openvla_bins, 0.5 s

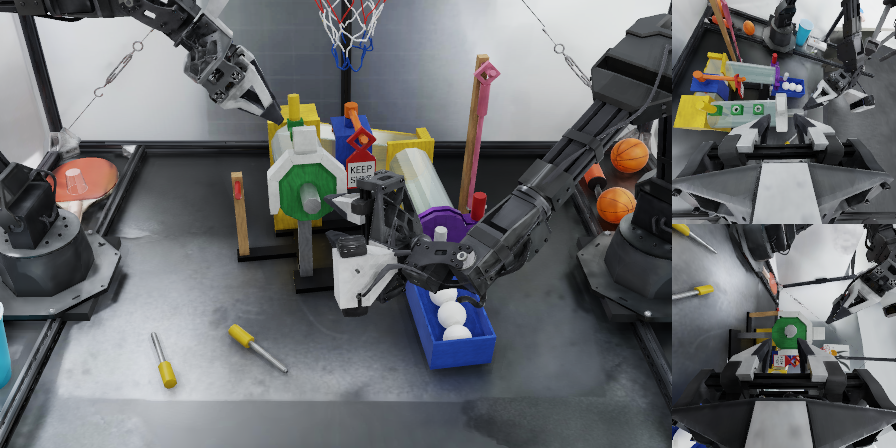R -5 -7 875, -68 -26 68, -5 -92 -40, 42. L -79 -145 891, 72 59 37, 13 41 -90, 39. Camera 729, 0 -81 -59

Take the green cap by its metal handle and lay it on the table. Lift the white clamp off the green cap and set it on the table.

127 128 128 128 128 128 140 128 128 128 128 128 128 132
